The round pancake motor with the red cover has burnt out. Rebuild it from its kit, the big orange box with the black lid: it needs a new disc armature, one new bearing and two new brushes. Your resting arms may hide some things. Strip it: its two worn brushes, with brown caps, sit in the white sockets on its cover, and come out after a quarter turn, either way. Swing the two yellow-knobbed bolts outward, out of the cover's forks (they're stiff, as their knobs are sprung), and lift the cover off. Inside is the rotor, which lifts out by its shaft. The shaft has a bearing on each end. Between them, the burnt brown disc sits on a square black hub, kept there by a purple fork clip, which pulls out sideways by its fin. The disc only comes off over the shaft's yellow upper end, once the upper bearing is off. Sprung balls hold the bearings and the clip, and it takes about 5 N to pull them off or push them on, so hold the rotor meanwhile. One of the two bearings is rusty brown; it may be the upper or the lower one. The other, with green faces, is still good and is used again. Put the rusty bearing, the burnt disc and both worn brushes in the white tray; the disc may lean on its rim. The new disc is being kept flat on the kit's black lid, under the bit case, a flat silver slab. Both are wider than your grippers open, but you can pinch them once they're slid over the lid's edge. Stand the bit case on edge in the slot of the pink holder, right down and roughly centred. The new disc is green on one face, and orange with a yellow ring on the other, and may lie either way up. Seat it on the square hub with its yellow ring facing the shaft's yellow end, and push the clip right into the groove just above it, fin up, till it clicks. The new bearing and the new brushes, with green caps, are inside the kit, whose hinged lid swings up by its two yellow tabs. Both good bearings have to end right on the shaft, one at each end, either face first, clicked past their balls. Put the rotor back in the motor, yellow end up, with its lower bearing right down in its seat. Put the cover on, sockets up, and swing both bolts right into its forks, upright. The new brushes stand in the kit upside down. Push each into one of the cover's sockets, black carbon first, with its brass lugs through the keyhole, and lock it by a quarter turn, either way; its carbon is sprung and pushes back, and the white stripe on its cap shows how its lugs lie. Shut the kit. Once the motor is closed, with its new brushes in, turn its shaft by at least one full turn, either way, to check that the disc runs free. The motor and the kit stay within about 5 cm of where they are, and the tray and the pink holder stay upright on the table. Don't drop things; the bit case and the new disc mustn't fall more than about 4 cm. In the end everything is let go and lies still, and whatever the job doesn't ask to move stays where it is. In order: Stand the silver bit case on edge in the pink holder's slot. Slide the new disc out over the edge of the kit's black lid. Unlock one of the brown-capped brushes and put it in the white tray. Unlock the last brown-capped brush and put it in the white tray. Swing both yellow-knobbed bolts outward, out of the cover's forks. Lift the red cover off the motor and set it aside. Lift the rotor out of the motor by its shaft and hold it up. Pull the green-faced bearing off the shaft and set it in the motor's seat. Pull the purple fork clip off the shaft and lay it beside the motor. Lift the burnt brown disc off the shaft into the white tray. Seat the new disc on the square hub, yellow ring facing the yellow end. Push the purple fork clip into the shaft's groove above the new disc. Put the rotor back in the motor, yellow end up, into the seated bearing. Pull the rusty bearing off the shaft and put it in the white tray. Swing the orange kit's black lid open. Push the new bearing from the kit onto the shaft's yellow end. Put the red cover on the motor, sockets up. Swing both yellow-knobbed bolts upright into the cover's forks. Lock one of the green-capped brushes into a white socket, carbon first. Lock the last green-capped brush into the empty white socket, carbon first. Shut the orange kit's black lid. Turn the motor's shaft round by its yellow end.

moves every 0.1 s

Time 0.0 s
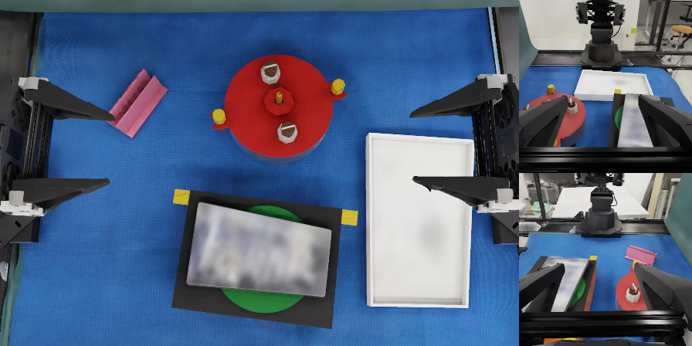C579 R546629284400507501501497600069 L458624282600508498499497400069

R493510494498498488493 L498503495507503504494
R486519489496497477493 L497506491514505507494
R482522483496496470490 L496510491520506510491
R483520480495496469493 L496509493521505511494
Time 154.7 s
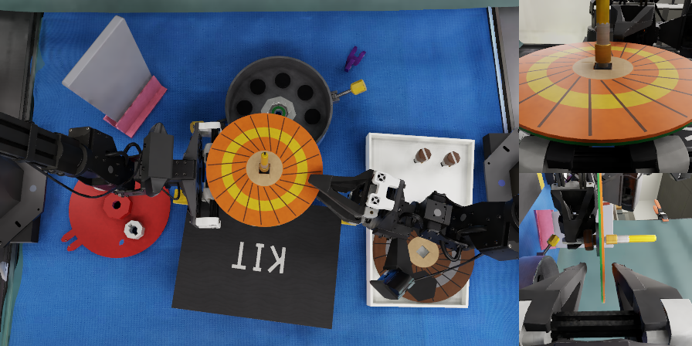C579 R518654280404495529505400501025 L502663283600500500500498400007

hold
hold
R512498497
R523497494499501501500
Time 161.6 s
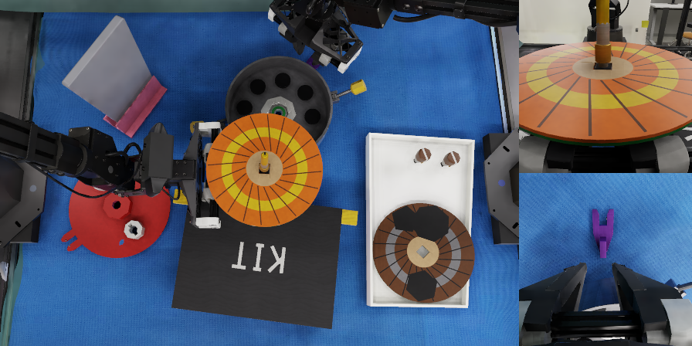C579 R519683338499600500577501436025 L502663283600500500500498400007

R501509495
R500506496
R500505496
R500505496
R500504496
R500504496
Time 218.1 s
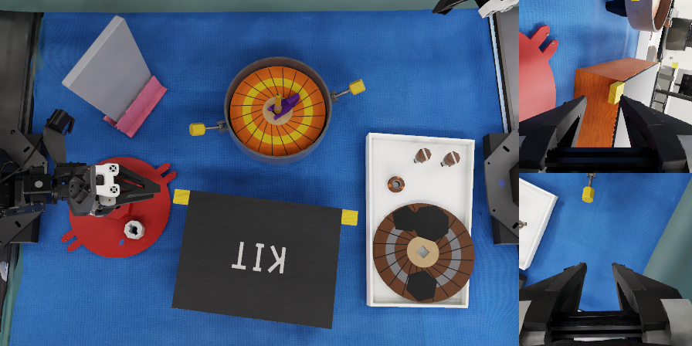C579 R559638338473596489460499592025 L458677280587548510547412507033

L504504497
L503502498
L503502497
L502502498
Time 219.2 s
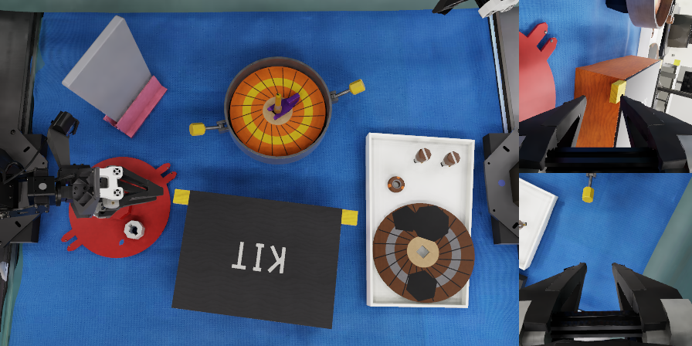C579 R559638338473596489460499592025 L460678280587548509547412506032

L515501498500500500495
L520501498500500500495
L521502499
L517496498503502500500
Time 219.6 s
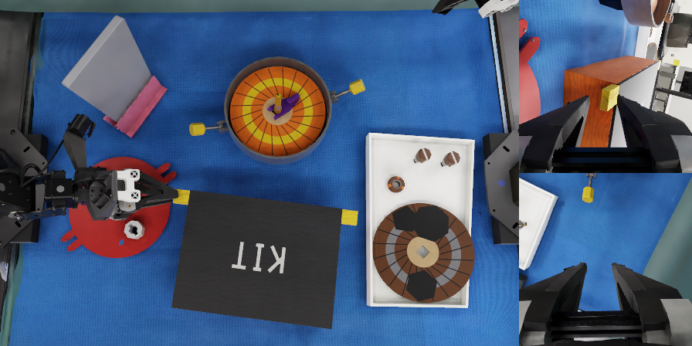C579 R559638338473596489460499592025 L466678279587548509547412506027

L515488498506503500500
L508481497512507501493
L504474498515508501493
L501470496516509501493
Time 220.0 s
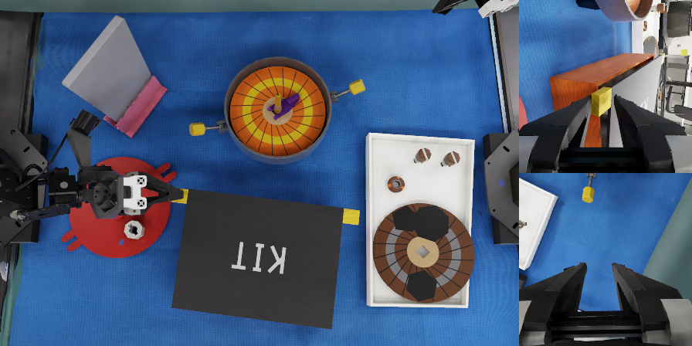C579 R559638338473596489460499592025 L468673278587548510549414487020

L501470493516510501500
L501472491515510501500
L501474489514509501500
L500475488513509500500
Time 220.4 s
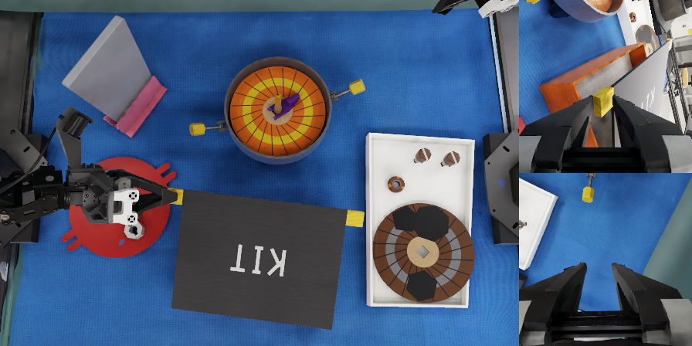C579 R559638338473596489460499592025 L468665276587549510549421463018

L501474487512509500500
L501475486513509500500
L501475485513509501500
L500475483514509501500
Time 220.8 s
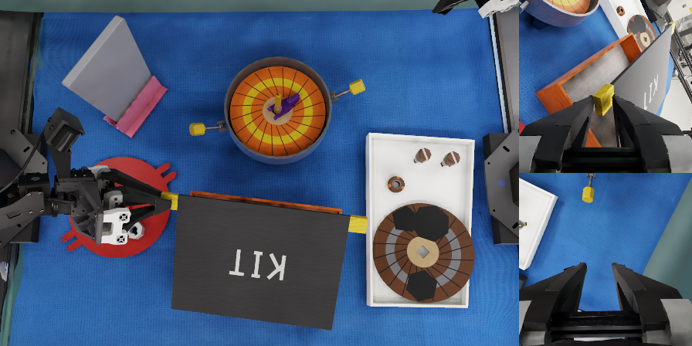C579 R559638338473596489460499592025 L467658273587549510546431443018

L500474481514509501500
L500474479514510500500
L500474478515511500500
L500475476516511501500
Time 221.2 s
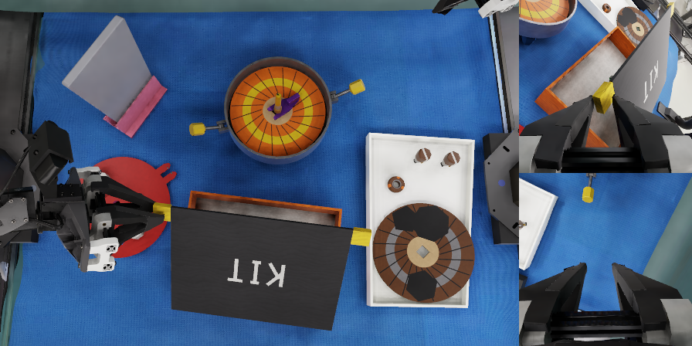C579 R559638338473596489460499592025 L466651267586549511539447425018

L500475474516511501500
L499478472517511501500
L499480470517511502500
L499481469517511502500
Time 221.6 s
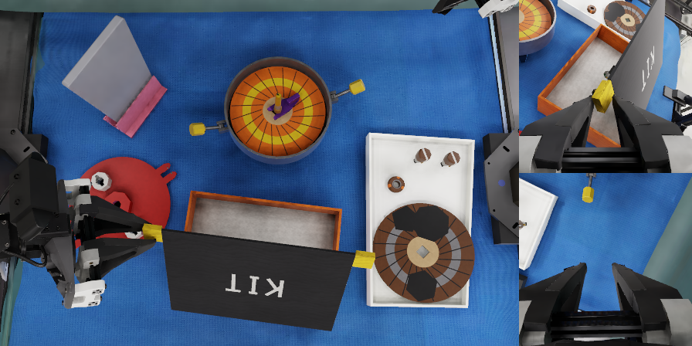C579 R559638338473596489460499592025 L465645258586549511531467411017

L498482468517512502500
L498483466517512501500
L498484464517512501500
L498486463517512501500
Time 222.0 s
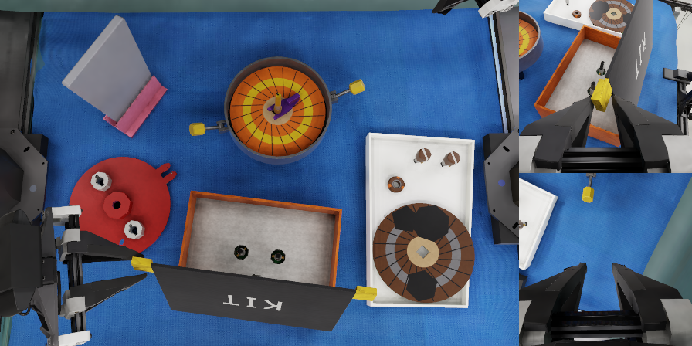C579 R559638338473596489460499592025 L464641248586550512519490402017

L497488462517511501500
L497491463516511501500
L497493464515511501500
L498494469512509501500
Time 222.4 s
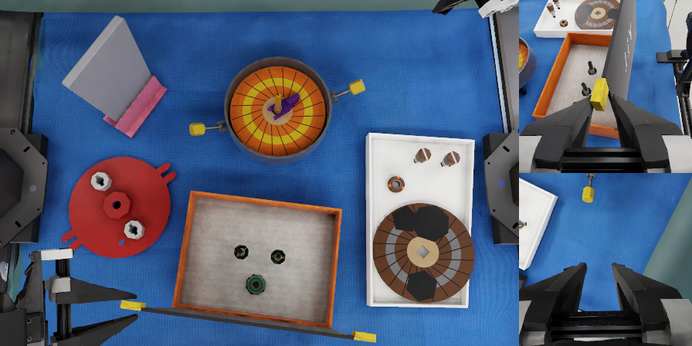C579 R559638338473596489460499592025 L463640237586550512507512401017

L498495475509507500500
L498495478507506500500
L498495480507506500500
L499495485504504499500
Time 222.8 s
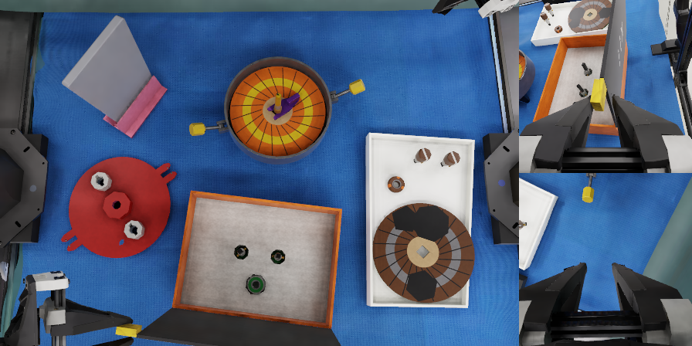C579 R559638338473596489460499592025 L462640231586549512501523403017

L500495490500503499500
L501495494499502499508
L501494495499502499508
L501494495499502499505
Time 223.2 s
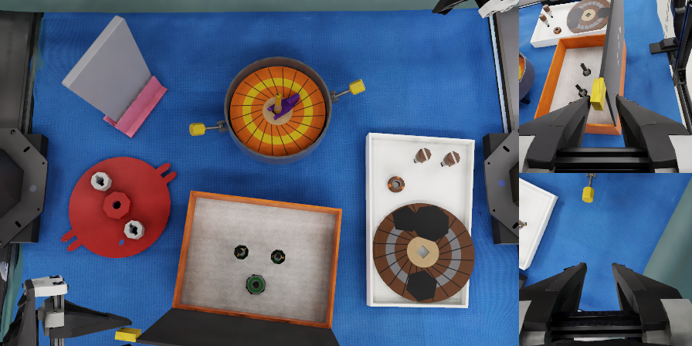C579 R559638338473596489460499592025 L462640230586549512500524403024

L501494495
L501495496
L500496498
L494496501
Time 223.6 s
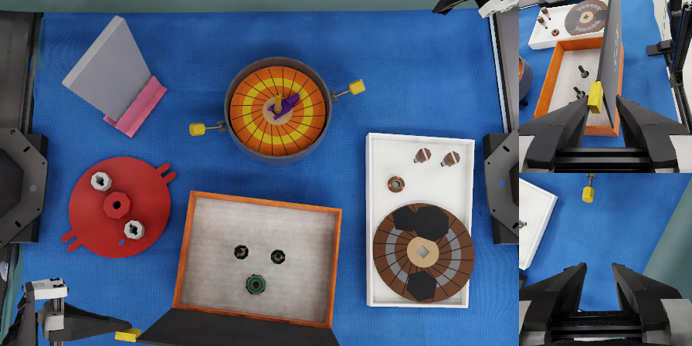C579 R559638338473596489460499592025 L462639229586549511499523403025

L487498502
L485499504
L487503505
L489504506
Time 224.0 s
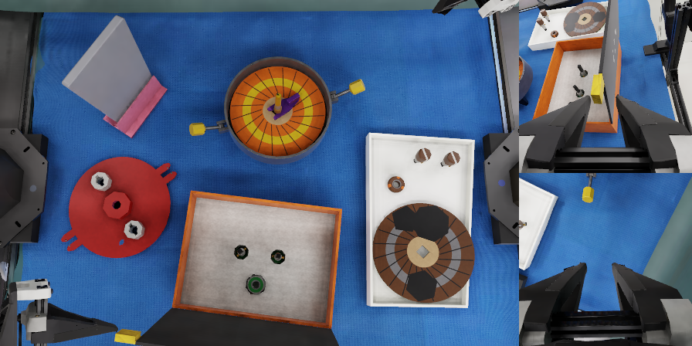C579 R559638338473596489460499592025 L458637229587548509498523403025

L489505505
L489505505
L489505504
L489505505
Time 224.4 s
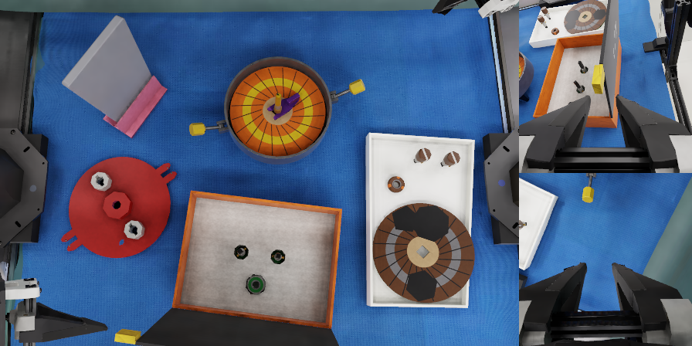C579 R559638338473596489460499592025 L455637229587548509498522403025

L491505504
L495505504
L497505504
L498505505
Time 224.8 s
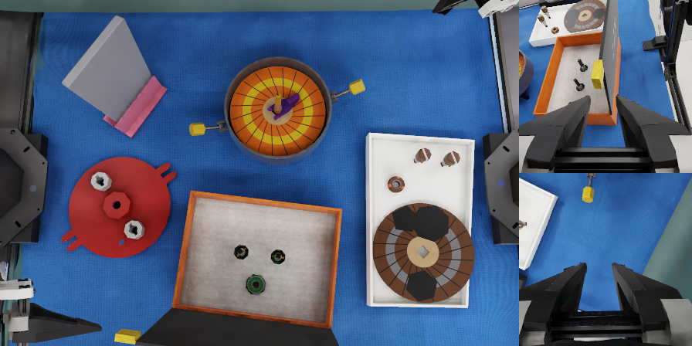C579 R559638338473596489460499592025 L454637229587548509498522403025

L497505505
L497505505
L498504504
L499502501
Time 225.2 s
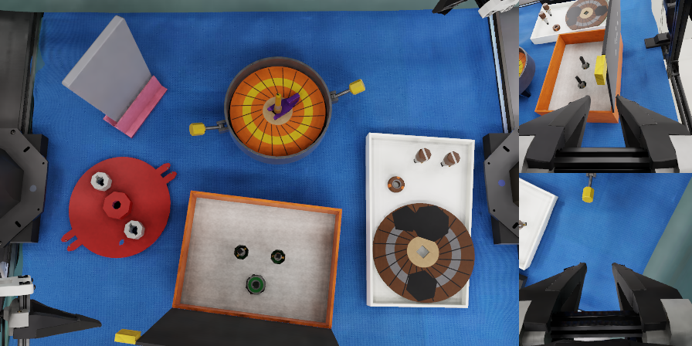C579 R559638338473596489460499592025 L453638230587549510498523403025

hold
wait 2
L500501495487501498500
L499502489475503496500
L499500485469505496500
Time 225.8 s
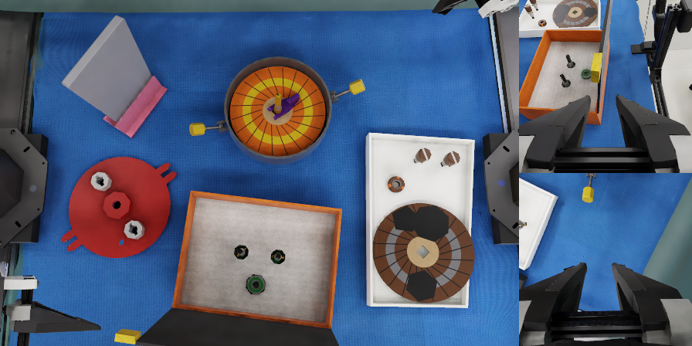C579 R559638338473596489460499592025 L453639228588547499498502400025

L499499485468506496500
L500496485468505498506
L502495487468505499506
L504490488468505500505
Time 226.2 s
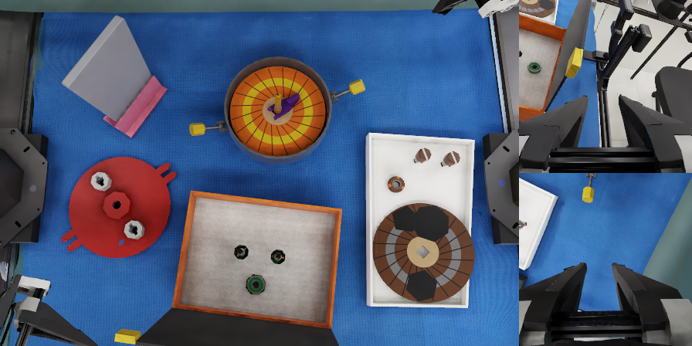C579 R559638338473596489460499592025 L452637222588540474492459409030

L506488489469506501500
L508483490470506503500
L510481491472507504500
L513477493474507505500
